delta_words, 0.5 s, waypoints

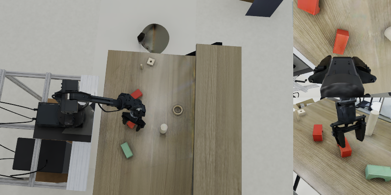R -60 1259 200, -17 94 -30, 88 1 -47, 49. Camera 1323, 0 97 24, 100 0 0

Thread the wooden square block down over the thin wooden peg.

R left 10 up 3 near 33 tipaway 4 ccw 33 tipleft 3 open 1
